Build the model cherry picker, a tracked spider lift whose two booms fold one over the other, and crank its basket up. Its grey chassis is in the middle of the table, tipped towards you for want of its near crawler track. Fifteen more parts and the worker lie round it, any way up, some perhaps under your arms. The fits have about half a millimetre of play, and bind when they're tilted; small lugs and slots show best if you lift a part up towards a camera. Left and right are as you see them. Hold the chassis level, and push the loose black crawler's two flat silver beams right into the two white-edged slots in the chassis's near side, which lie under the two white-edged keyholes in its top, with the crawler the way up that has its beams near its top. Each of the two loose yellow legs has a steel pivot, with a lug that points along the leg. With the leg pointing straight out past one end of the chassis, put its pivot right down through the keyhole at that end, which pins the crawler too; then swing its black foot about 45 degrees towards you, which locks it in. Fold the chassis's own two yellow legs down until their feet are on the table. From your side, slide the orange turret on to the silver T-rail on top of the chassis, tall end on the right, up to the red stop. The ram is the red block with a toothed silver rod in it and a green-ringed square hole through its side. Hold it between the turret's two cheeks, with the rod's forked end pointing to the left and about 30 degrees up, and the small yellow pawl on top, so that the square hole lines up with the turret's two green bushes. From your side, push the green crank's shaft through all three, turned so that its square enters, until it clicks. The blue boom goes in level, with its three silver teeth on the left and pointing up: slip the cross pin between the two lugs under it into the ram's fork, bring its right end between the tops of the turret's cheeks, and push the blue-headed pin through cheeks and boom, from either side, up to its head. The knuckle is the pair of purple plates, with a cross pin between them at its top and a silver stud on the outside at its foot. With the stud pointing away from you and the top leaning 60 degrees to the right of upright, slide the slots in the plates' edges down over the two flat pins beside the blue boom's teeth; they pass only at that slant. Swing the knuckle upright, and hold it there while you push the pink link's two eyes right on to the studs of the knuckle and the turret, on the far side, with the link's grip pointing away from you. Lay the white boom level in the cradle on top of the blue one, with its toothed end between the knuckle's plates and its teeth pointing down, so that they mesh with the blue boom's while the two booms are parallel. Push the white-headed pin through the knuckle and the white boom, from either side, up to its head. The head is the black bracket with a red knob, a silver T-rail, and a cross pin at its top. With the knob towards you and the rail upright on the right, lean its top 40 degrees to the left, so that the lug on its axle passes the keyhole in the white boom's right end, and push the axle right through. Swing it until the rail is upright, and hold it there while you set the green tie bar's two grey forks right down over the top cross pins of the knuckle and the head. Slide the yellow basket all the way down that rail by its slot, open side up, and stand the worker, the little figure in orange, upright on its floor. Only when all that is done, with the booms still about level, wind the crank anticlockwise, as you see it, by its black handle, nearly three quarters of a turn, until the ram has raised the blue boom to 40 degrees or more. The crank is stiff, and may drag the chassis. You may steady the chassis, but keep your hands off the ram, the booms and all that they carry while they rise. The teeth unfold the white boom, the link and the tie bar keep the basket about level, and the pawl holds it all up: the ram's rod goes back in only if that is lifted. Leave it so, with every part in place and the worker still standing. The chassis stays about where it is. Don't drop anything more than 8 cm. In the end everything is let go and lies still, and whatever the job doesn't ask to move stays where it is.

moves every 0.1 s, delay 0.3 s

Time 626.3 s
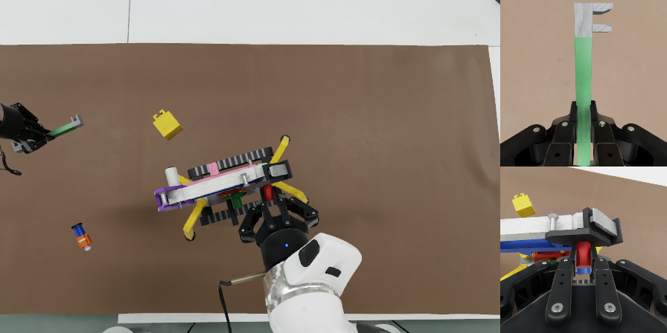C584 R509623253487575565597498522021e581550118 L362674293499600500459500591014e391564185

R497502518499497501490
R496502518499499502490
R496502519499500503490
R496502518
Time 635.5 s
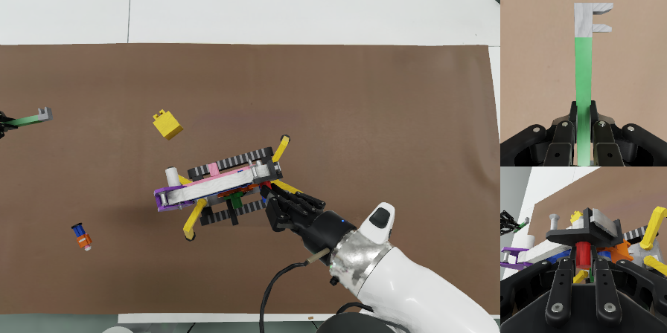C584 R508624254438557554574566515020e603545139 L356648294498599513487487598014e390556173

L511462479511524512490
L514464479511524513490
L517465479511524513490
L520466478511524514490
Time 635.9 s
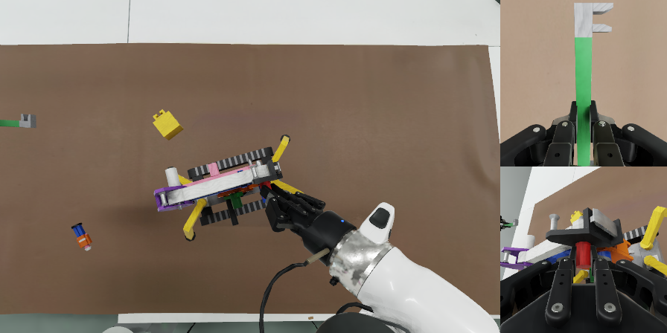C584 R508624254438557554574566515020e603545139 L357636292495597523512478597014e391552163

L522468478511523514490
L525469477511523515490
L527471477510523515490
L530472477510523516490
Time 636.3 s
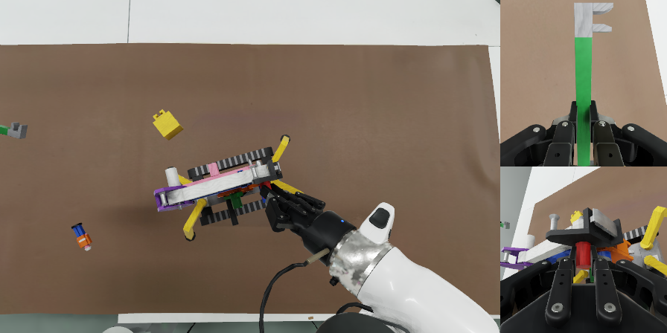C584 R508624254438557554574566515020e603545139 L361625289491594534537471588014e392548151

L531473477510523516490
L533475477510522517490
L535477476510522517490
L537478476510522518490
